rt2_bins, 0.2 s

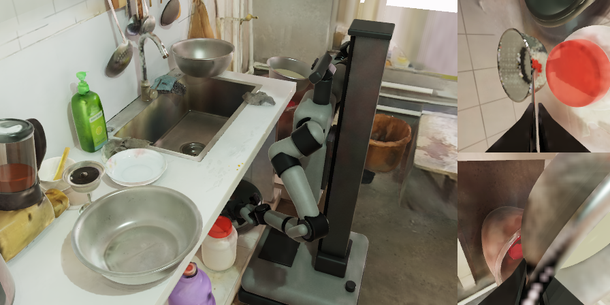R 148 -635 658, 59 -15 -80, 81 4 59, 10. L 298 84 335, 71 -40 -59, -57 16 -80, 4. Camera -237 1417 1618, 31 -77 -56, -93 -37 0

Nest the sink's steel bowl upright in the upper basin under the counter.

0 119 128 116 127 130 124 255 128 128 128 128 128 128 255
